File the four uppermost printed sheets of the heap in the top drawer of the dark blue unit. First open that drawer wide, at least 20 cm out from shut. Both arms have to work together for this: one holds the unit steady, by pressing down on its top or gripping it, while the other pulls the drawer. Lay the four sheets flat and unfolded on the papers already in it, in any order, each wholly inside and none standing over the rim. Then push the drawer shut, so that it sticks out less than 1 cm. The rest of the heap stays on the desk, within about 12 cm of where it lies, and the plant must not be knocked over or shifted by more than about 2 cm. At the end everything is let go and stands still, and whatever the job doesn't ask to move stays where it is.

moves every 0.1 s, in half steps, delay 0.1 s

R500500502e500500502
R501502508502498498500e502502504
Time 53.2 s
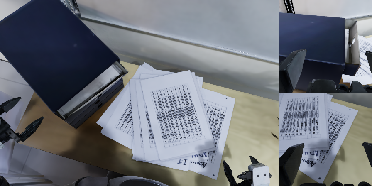C572 R578696261484559579598503517082e566694201 L429656293562526574577498436082e423667229

R502504516e503504510
R501506528504494496500e506506518
R498508538505492493500e508508525
R498508546505488489500e509510529
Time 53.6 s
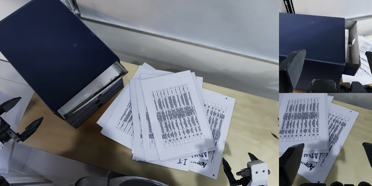C572 R578697265483558580598502519082e566695203 L429656293562526574577498436082e423667229

R495508557507488487500e509510535
R492508565509486485500e510510539
R487506574510484483500e510510545
R482504582510482481500e511508549
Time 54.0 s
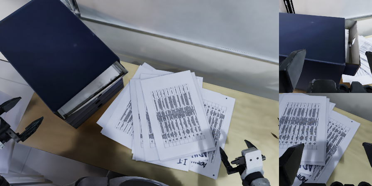C572 R577698275481554582596495527082e568697210 L429656293562526574577498436082e423667229

R474502589512482479500e511506553
R465498594516480476500e509504555
R457492597520478474500e508502560
R447484599521476470500e508498564
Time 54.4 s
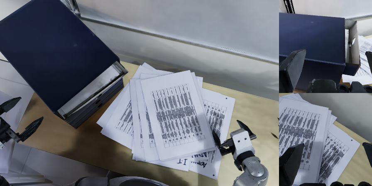C572 R572698291477550584591481536082e569698219 L429656293562526574577498436082e423667229

R435478601523476468500e506494566
R425472598527474467500e504490566
R416468592531474465500e502486566
R408464587533474465500e502482564
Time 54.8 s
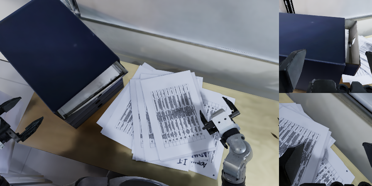C572 R560694308473541587580460544082e570698231 L429656293562526574577498436082e423667229

R399458578535472465500e500478566
R392456569537472464500e498474564
R389456557541472464500e496472561
R386458545541470464500e495468557
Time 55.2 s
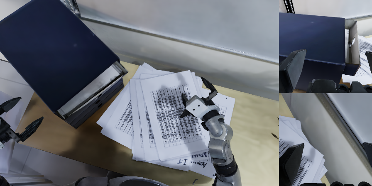C572 R542688322465530589562436545082e570694242 L429656293562526574577498436082e423667229

R387460533543470466500e493466555
R390460523543470468500e493464551
R393466512541470470500e492462547
R398470504542470472500e490460545
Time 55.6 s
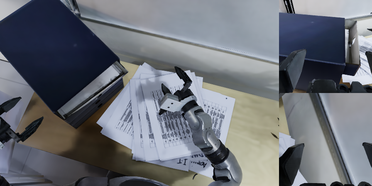C572 R522682327454517587540416537082e569689252 L429656293562526574577498436082e423667229

R407474497540470472500e492460541
R417480490538472474500e491460535
R426482485536472476500e491462531
R434486482532474481500e491464527
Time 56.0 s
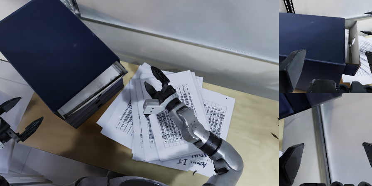C572 R506681326440508580519405524082e567682258 L429656293562526574577498436082e423667229

R444488483531476483500e492464525
R454490484527478483500e492466521
R462490484525480486500e494470519
R473488487521484488500e493474515
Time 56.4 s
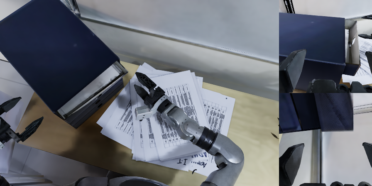C572 R497682323430504571506401512082e566677262 L429656293562526574577498436082e423667229

R479486490519486492500e495476513
R485484495516490494500e495480511
R490482499512494497500e497484506
R494478503510498499500e498488504
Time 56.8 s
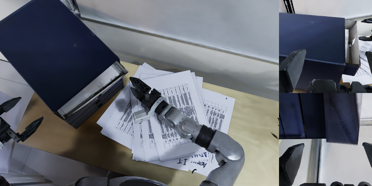C572 R493684320425504566500400506082e565674264 L429656293562526574577498436082e423667229

R496474504508498501500
R498472504508500501500
R498472504508500501500
R498472504508500501500
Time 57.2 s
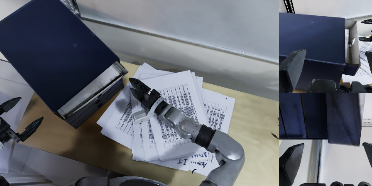C572 R493684320424504565499400505082e565674264 L429656293562526574577498436082e423667229

R498476502506498501500
R498484502
R500490502
R500496502
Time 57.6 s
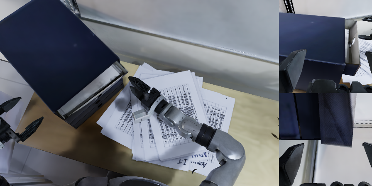C572 R493681320424502565499400502082e565673265 L429656293562526574577498436082e423667229

hold
hold
hold
R496500502 L505508510496500502471
R494500505 L508514517494500505471
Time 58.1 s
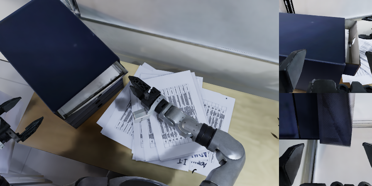C572 R493681321424502565499400502082e565673265 L429656293562526574577498436076e423667230

R490502505 L512520525493500507483
R490502505 L515520527493502509500
R490502505 L515520527491502509500
R492502503 L512512517495502507500
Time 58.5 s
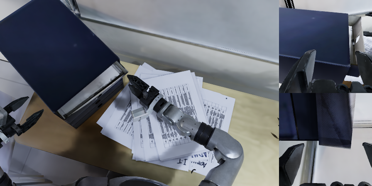C572 R492681322424501565499400501082e564673265 L430660297560531573578498437054e423666231

R492504503 L512514517495502507462
R492504503 L512516521495502509462
R492504503 L514518525493502509476e501484510
R492504503 L515518527493502509494e501482510
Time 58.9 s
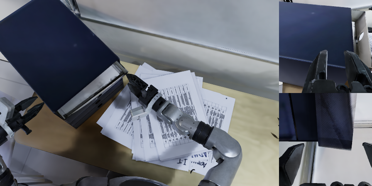C572 R491680322424501565499400501082e563673266 L431663300559537572578498437019e423665233

R490504503 L516516525495502507500
R490504503 L515514527497502506500
R492506503 L512516523495502507500
R492506505 L514518521497502506491
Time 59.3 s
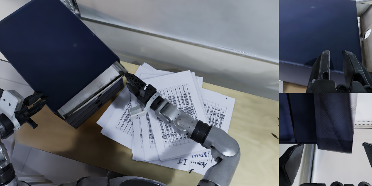C572 R489680323424501565500400501082e561673267 L434666305557544569577499437017e423663235

R488506505 L512520519498500504491
R486506503 L512520517
R488506505 L511518515500502502500
R490506503 L511514513
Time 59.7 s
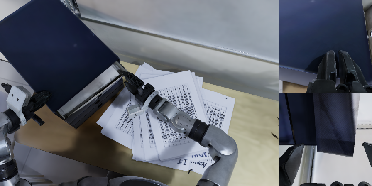C572 R488680324424501565500400501082e560673268 L435671308556547568578499437005e423663237

R490506505 L511512511500502500495
R490506503 L511510509502502500495
R490506503 L513512507
R490506503 L511516505
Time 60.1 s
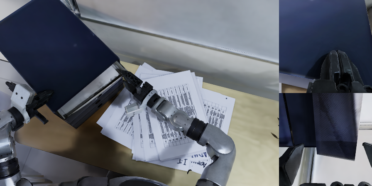C572 R487680325424501565500400501082e558673269 L436673310556546569577500437000e423663237

R490506503 L508520501
R490506503 L506522501
R494506501 L504522500492500501500
R492506501 L502520498492500501500
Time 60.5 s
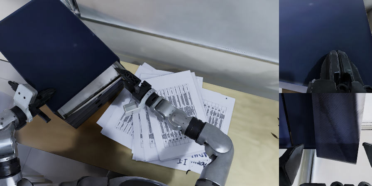C572 R486680326424501565500400501082e557673269 L437673311557543570577503436000e423664237

R490506501 L502518496490500501500
R490506503 L502518496490500501500
R490506503 L500518496490500501500
R490504503 L500518496490500501500
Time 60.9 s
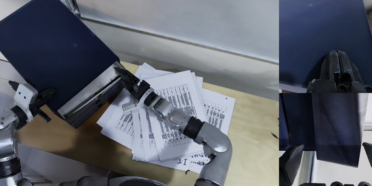C572 R485681327424501565499400501082e556673270 L438673311557543570577503436000e423664237

R490506503 L500518496490500501500
R490506503 L500518496490498501500
R490506503 L500518496490498501500
R490504503 L500518496490500501500
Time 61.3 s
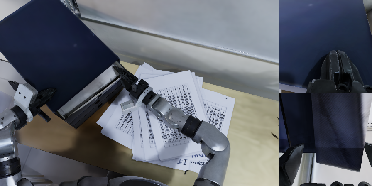C572 R483681328424501565499400501082e555673270 L438673311557543570577503436000e423664238

R490506503 L502520496490500501500
R490506503498498500500 L500518496490500501500
R490506503 L500518496490498501500
R492504501 L500518496490498501500
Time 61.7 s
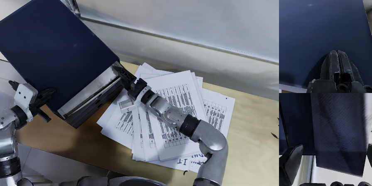C572 R482681328424501565499400501082e553674271 L438673311557543570577503436000e423664238

R494504499500498500460 L500518496490498501500
R496504498500498500460 L499520494490500501500
R496504498500498500460 L499520494490500501500
R496508496498498498460 L500518496490500501500
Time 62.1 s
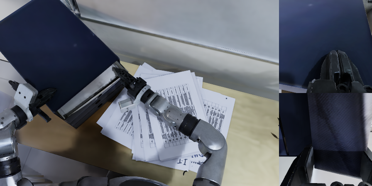C572 R482680329424499565500400500048e553673271 L438673311557543570577503436000e423664238

R496510496496498498460 L500518496490498501500
R496508496498498498460 L500518496490498501500
R496508496498500498460 L500518496492498501500
R498508496 L499520494490500501500
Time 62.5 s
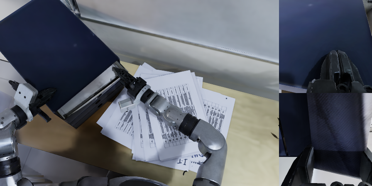C572 R482680329424499565500400500047e552673271 L438673311557543570577503436000e423664238

R498506496 L499518494490500501500
R496506496 L497518494490498501500
R498506498 L497520494490498501500
R500506498 L500520496490498501500
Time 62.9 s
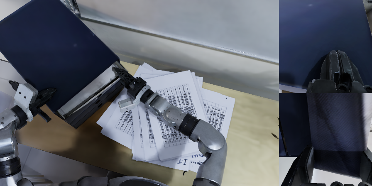C572 R482680329424499565501400500047e553673271 L438673312557543570577503436000e423664238

R500506498 L500520496490498501500
R500506498 L499518494490500501500
R500506498 L499518494490500501500
R498506498 L497518494490498501500
R498506498 L497518494490498501500
R500506498 L497520494490498501500
R502506500 L497520494490498501500
R500506500 L499520494490498501500
R507506489 L497520494490498501500
R516506482 L497520494490500501500
R519506472 L497520494490500499500
R521506470 L497518494490498501500
R521504470 L497518494490498501500
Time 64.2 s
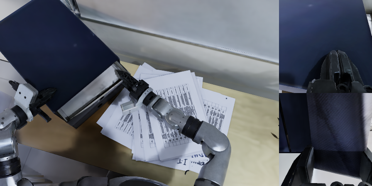C572 R484680326424499565501400500047e556673270 L438673312557543570576503436000e423664238

R521506470 L497520494490498501500
R521506470 L497520494488498501500
R521506470 L497520494490498501500
R521506470 L497520494490498501500
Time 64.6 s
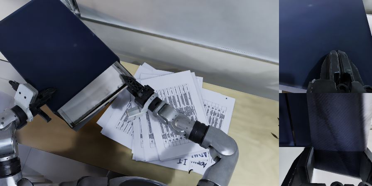C572 R488680322424499565501400500047e561673267 L438673312557543570576503436000e423664238

R519506470 L499520494488498501500
R521504470 L497520494490498501500
R521504470 L497520494488498501500
R521504470 L497520494488498501500
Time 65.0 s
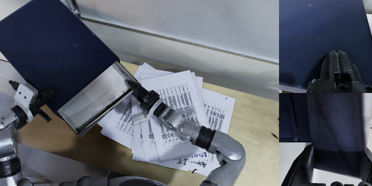C572 R492680318424499565501400500047e566673264 L438673312557543570577503436000e423664238

R521506470 L497520494490498501500
R521504470 L497520494490498501500
R521504470 L499520494490498501500
R521506470 L497520494490498501500
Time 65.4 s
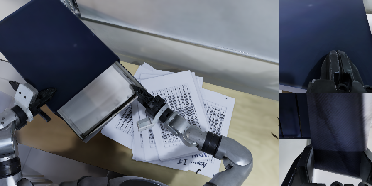C572 R497680313424499565501400500047e570673260 L438673312557543570577503436000e423664238

R521506470 L499520494490500501500
R521504470 L497520494488500499500
R521504470 L497518494490498499500
R521504470 L497518494490498501500
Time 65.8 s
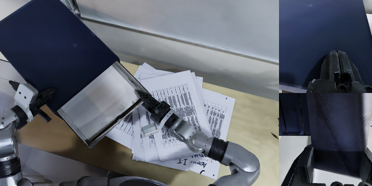C572 R501680309424500565501400500047e574672256 L438673312557543570577503436000e423664238

R521504470 L499518494490498501500
R521504470 L497520494490498501500
R521504470 L497520494490498501500
R514504477 L497520494490498501500
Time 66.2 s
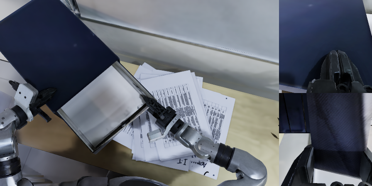C572 R505680305424500565501400500047e577670251 L438673312557543570577503436000e423664238

R512504479 L497520494490498501500
R514504479 L497520494490498501500
R516504476 L497520494490498501500
R514504479 L497520494490498501500
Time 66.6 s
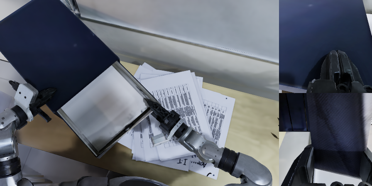C572 R507680302424500565500400500047e579669248 L438673312557543570577503436000e423664238

R512504481 L497518494490498501500
R510504481 L497518494490498501500
R510504481 L497520494490498501500
R510504483 L497520494488498501500
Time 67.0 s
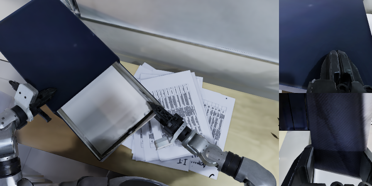C572 R510680299424500565500400500047e581667245 L438673312557543570577503436000e423664238

R508504483 L497520494488498501500
R507504485 L497520494490498501500
R507504485 L497520494490498501500
R507504485 L497520494490500501500
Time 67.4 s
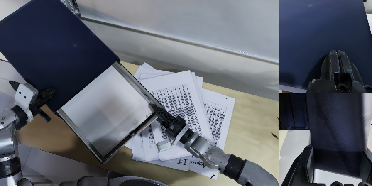C572 R511680298424500565500400500047e581666242 L438673312557543570577503436000e423664238

R507504485 L497520494490500501500
R505504487 L497520494490498501500
R505504487 L497520494490498501500
R505504487 L497518494490498501500
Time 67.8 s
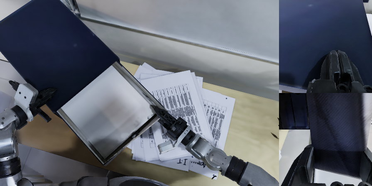C572 R512680297424500565500400500047e582666241 L438673312557543570576503436000e423664238

R507504485 L497520494490498501500
R507504485 L497520494490498501500
R507504487 L497520494490498501500
R505504487 L497518494490498501500
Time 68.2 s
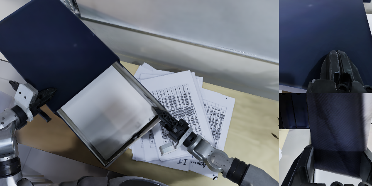C572 R513680296424500565500400500047e582665239 L438673312557543570577503436000e423664238

R505506487 L497518494490498501500
R505506487 L497520494490498501500
R503506490 L497520494488498501500
R501504492 L497520494488498501500
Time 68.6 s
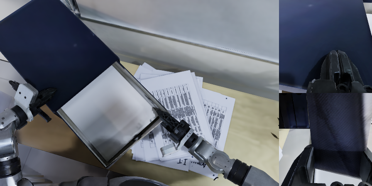C572 R514680295424500565500400500047e583664238 L438673312557543570577503436000e423664238

R501506492 L497520494488498501500
R501506492 L497520494490498501500
R501506492 L497520494490498501500
R499504494 L497520494490498501500
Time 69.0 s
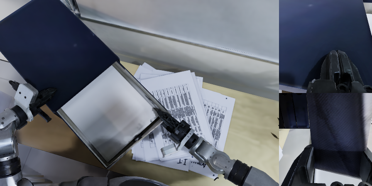C572 R514680294424500565500400500047e583664238 L438673312557543570577503436000e423664238

R499504494 L497520494490498501500
R499506494 L497520494490498501500
R499506494 L497520494490498501500
R499504494 L497520494490498501500
R499504494 L497520494490498501500
R499504494 L497520494490498501500
R499506494 L497520494490498501500
R499506494498498500536 L497520494490498501500
R498504496498498500536 L497518494490498501500
R500502498498500500529 L497518494490498501500
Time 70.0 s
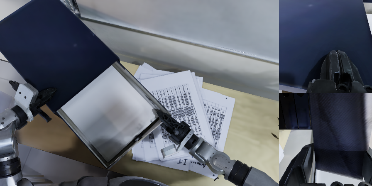C572 R514681293423501564500400502062e583664238 L438673312557543570577503436000e423664238

R505492506502502502509 L497520494490498501500
R505492506 L497520494488498501500
R505494506 L497520494488498501500
R505496506 L497520494488498499500
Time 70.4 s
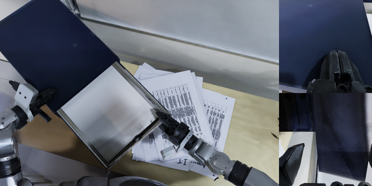C572 R514681293423501563500400502081e583664238 L438673312557543570577503436000e423664238

R507496507 L495512488490500499514
R511498507 L490502481492500497514
R513498507 L486492477496498496510
R511498507 L482490482
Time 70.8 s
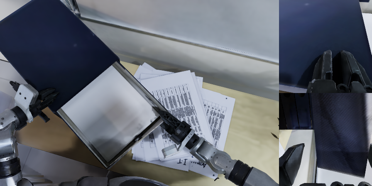C572 R515681294423501564500400502081e583664237 L438673310559544568575501434013e423664237

R511498507 L484482481502498498514
R513498507 L486474481506500495514
R515498509 L486468481508500495508
R511498507 L489474487508500497500
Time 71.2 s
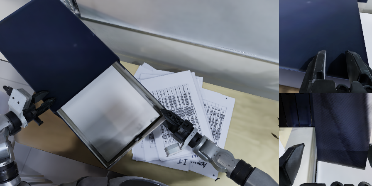C572 R517681295423501564500400502081e583663237 L436671306559543568576498435026e423664235

R511498507 L489474485508500497515
R513498507 L486474481508500495514
R515498509 L486472479508500495508
R511498507 L491478487506500497500
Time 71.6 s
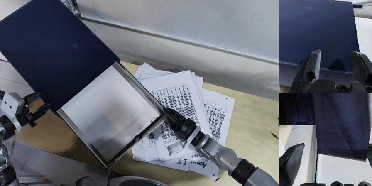C572 R519681296423501564500400502081e583662236 L434667303561539569576498435040e423665234

R511496507 L491482487506500497515
R513496507 L491484485506500497514
R513496507 L488482483506500497508
R513496507 L491482485506500497500
